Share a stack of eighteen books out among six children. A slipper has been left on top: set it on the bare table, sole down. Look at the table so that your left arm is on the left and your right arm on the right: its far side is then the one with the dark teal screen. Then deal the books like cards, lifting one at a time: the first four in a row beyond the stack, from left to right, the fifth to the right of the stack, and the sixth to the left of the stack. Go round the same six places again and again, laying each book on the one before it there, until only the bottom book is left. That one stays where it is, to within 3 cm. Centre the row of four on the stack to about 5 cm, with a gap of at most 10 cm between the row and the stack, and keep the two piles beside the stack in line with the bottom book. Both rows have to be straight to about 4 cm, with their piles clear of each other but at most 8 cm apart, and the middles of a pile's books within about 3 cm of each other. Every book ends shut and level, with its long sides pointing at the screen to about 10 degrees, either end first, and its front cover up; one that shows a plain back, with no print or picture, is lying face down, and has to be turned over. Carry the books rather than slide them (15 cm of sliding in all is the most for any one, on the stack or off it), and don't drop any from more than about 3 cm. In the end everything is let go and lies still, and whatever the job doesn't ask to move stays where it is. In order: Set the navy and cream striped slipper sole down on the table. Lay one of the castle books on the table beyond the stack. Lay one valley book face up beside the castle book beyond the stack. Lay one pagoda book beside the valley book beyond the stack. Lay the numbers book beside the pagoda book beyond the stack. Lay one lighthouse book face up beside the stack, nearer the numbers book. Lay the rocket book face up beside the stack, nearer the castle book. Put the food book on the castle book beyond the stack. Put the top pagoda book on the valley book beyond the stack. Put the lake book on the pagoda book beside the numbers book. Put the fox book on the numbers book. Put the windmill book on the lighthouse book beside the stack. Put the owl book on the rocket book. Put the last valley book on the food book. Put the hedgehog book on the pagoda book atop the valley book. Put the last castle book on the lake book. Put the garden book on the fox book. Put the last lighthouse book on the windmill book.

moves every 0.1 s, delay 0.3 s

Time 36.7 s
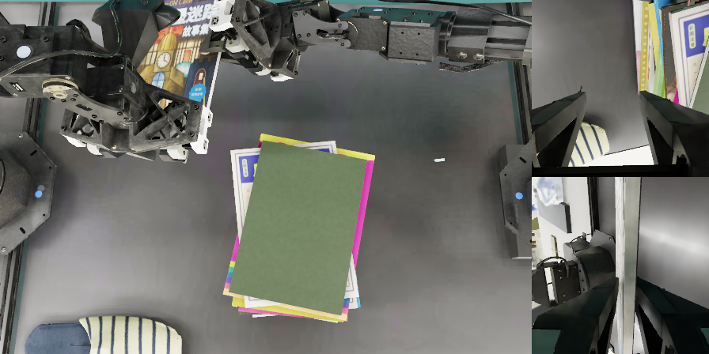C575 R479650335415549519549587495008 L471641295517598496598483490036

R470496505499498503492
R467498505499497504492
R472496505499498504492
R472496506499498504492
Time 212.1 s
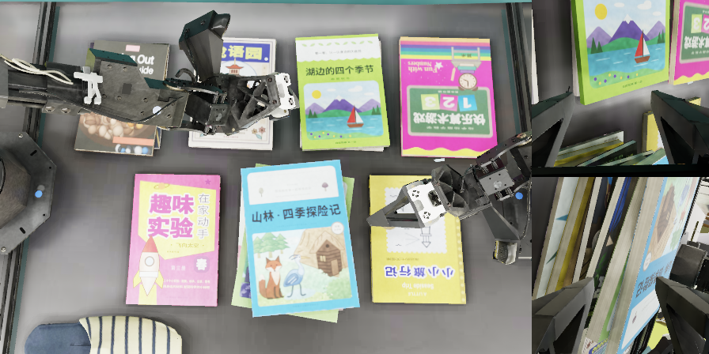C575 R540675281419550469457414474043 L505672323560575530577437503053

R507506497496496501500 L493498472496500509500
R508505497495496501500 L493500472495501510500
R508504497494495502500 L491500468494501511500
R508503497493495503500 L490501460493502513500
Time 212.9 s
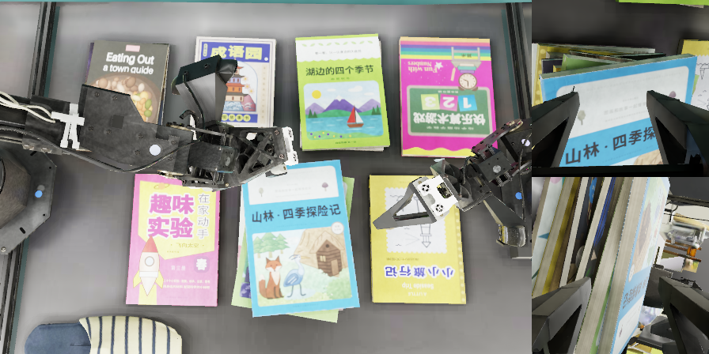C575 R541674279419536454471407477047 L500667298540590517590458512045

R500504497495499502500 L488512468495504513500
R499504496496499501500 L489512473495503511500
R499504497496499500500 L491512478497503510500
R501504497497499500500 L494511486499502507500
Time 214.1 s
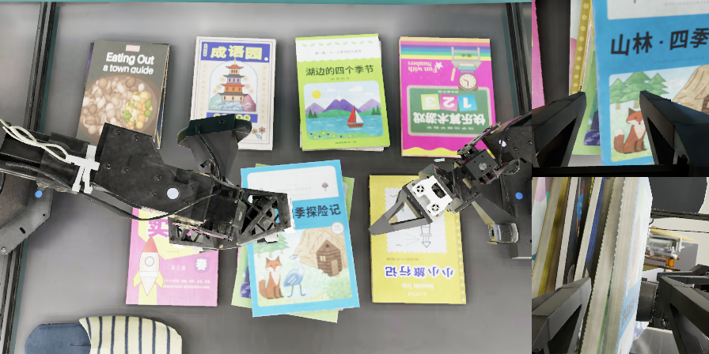C575 R539675277420526447479403485047 L494670275519598499597481512037

R503504497 L494515499501501505500
R503504497 L493513500502501505500
R503503497 L494513500502501504500
R503503497 L494513500502501504500
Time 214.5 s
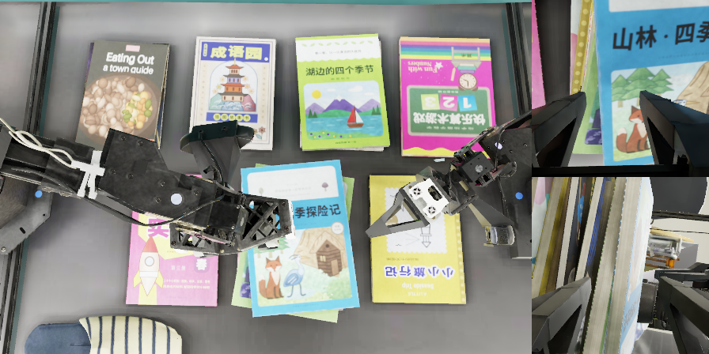C575 R538676276420526446479403485047 L494671274518598498598482512037

R503502498 L494513500502501504500
R503502499 L494510500502501504500
R503502498 L496506501
R502501499 L498503500
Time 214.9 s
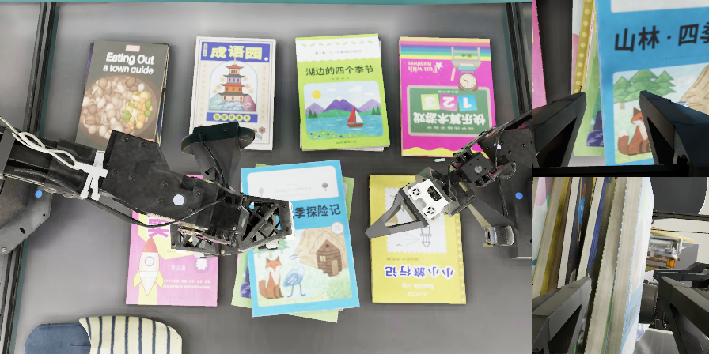C575 R538676276420526446479403485047 L494672274517598498598483511037

R502501499 L499502501
hold
hold
hold
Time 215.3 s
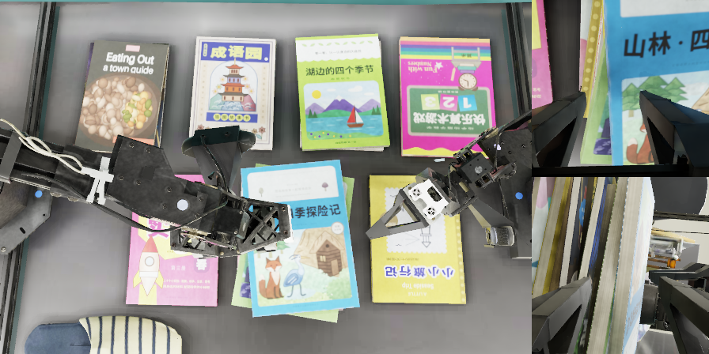C575 R538676275420526446479403486047 L493674274515599499598485510037

hold
L500503499
L500506499
L500507500
L501506501
L501505501
L501504500
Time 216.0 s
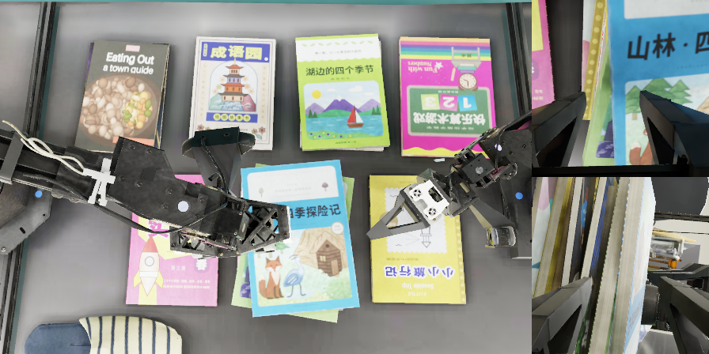C575 R539676275420526446478403486047 L492675274514599500599486510037

L501505501
L501505501
L501506500
L500500500
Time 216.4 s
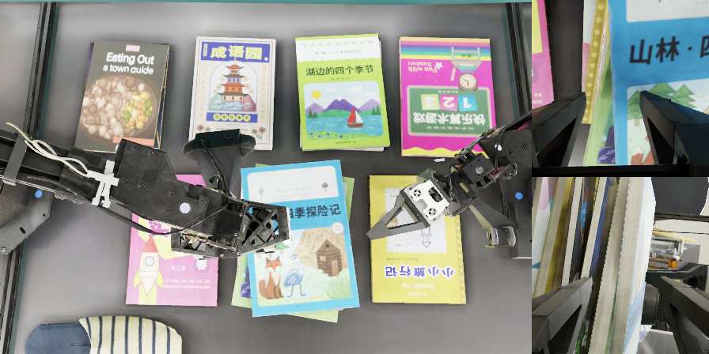C575 R539676275420526446478403486047 L492677274514599500599486510037

L500500500
hold
hold
L507500501
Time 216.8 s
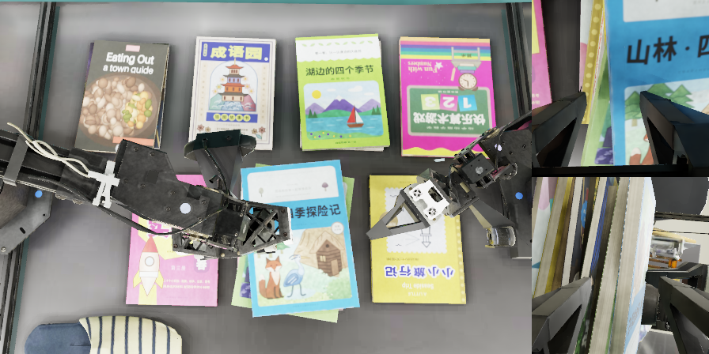C575 R539676275420526446478403486047 L493677274515599500598485510037

L514500501
L519500501
L521499502
L526499504
L529499506
L523499506
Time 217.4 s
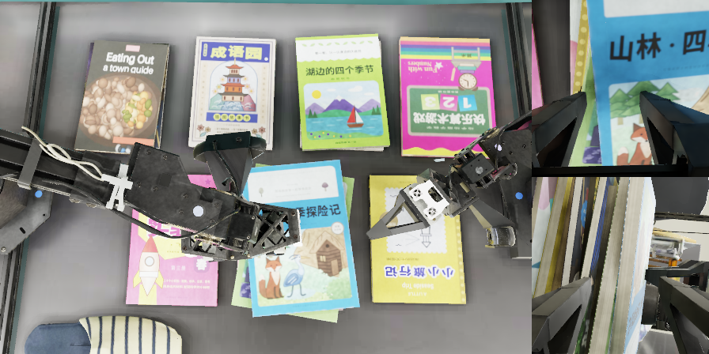C575 R539676275420526446478403486047 L496677273514599500599486510036

L521498507
L521499506
L522498507
L517498507
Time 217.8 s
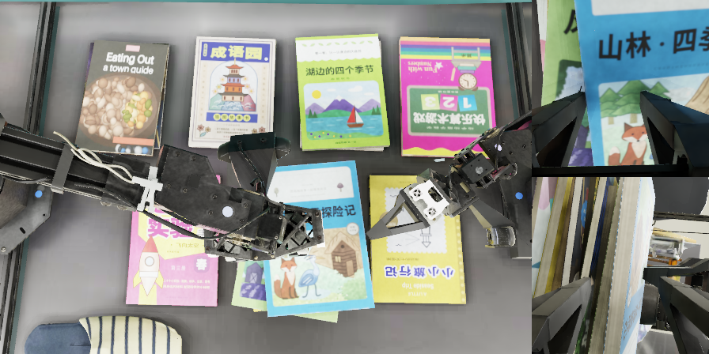C575 R539676275420526446478403486047 L503677273513599500599487509037

L515498507
L514498507
L513498507
L514498507
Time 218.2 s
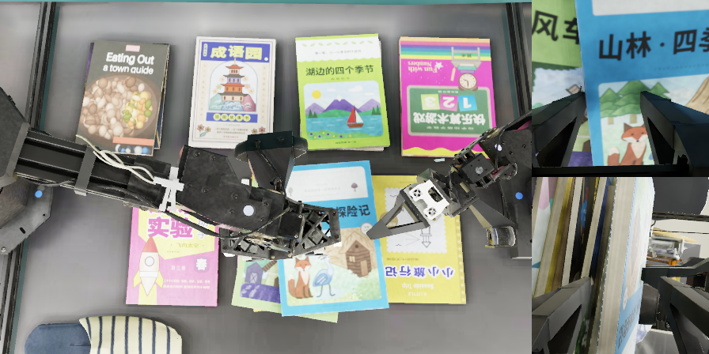C575 R539676275420526446478403486047 L508677273513599500599487509037

L514498507
L514498508
L511498507
L507497507
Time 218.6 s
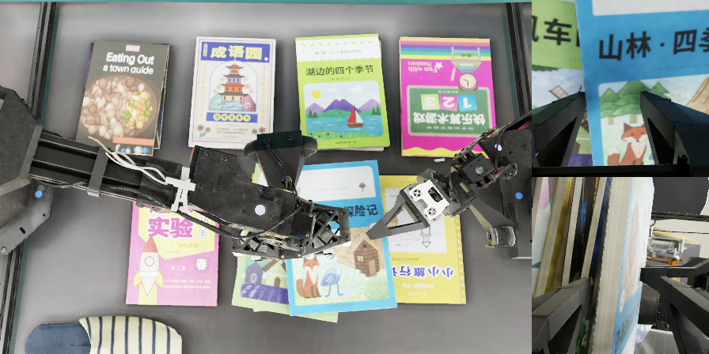C575 R539676275420526446478403486047 L511677273513599500599487509037

L506498507
L505498507
L505497507
L506498507
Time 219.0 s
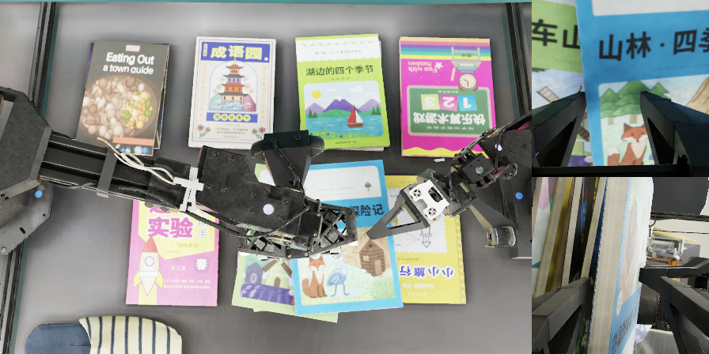C575 R539676275420526446478403486047 L513677273513599500599487509037

L505498507
L505497507
L505497506
L505498507
L505497507
L506498507
R500498501498500502495 L505498507
R501495501496500503495 L505498507
R501495502495501503490 L506498507
R501495504495501502493 L505497507
R501495504495501502489 L498485504
R501496504495501502491 L491472502
R500496504495501502495 L485462500
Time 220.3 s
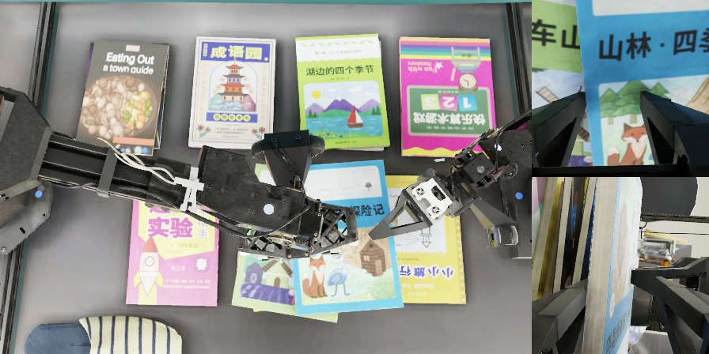C575 R539675275420522444481402489039 L513677273513599500599487509037

R500496503496501501491 L479457494500500497500
R501496504496502501492 L474459488499500496500
R501496503496501501495 L472464484499501497500
R500496503496501501477 L478472487499501497500
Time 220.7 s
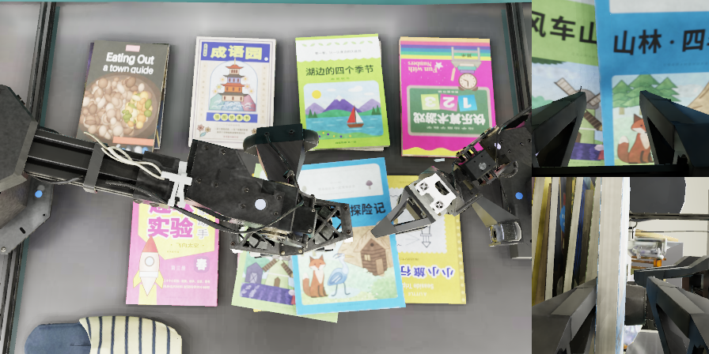C575 R539673275419517443484402494029 L510672274511599500599489510037

R500498503497501500477 L485479492
R500499503498501500488 L489485496
R500498503499501500488 L491486497
R500497503499501500488 L491486496
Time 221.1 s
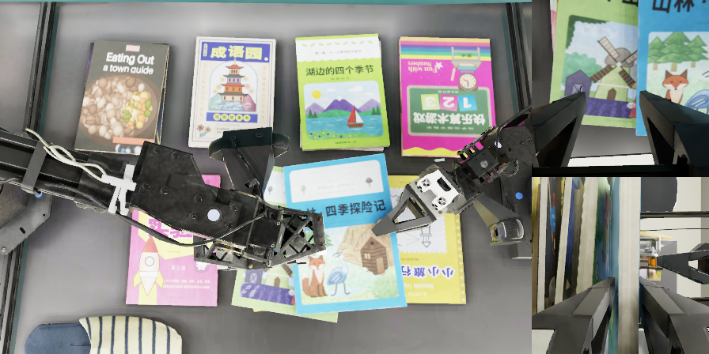C575 R539672276419514443485401497013 L501663269512599500599488509037

R500496503 L491486495
R500490503 L490486495
R499484504 L490487496
R500483508 L490487497
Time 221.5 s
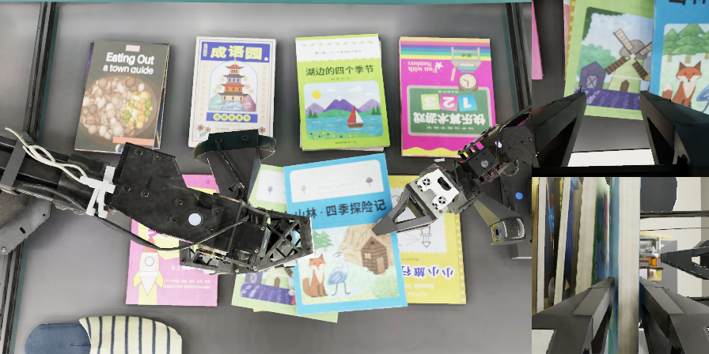C575 R540671276419513443485401498013 L498661268513599500599487509037

R500484512 L490488497
R500488520501502502490 L490488496
R500491525502502502490 L490488497
R501493531502502502490 L490488497
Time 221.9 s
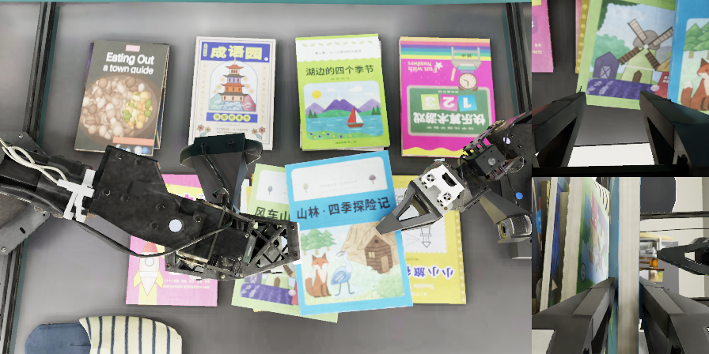C575 R540667276419514443484401499013 L494660266513599500599487509037

R502493533501501502490 L490489497
R503493534 L490489497
R504492534501501503490 L490489497
R506492534 L490489497
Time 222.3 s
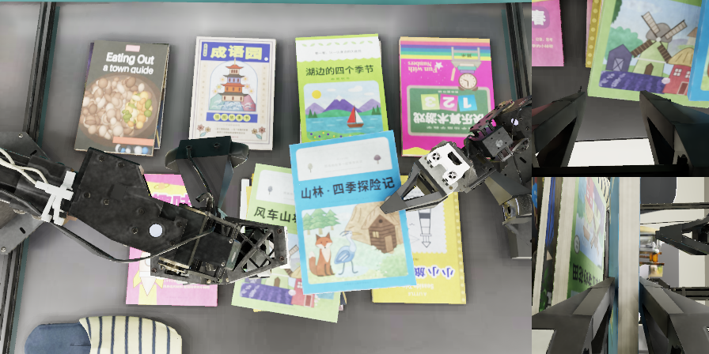C575 R542665284419515444484401498013 L490658265513599500599487509037

R508492535 L490490497
R511492536 L490490497
R512492538500500500490 L489490498
R515492539500500499490 L489491498
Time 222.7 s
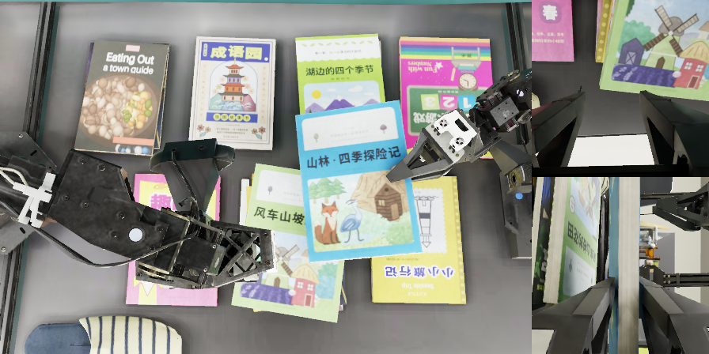C575 R544663294418514444485401497013 L487657263513599500599487509037

R517491540500500498490 L490491498
R511493528 L494492498
R513494528500501498490 L494492499
R516495531500500497490 L492494499
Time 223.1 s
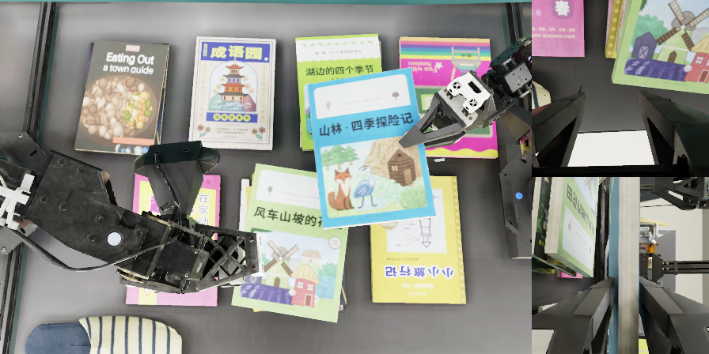C575 R549661306419515444484401497013 L483655262513599500599487509037

R515495530 L493493499
R518497531500501496490 L493493498
R522500531500501494490 L493494499
R520500530500502494490 L494493500
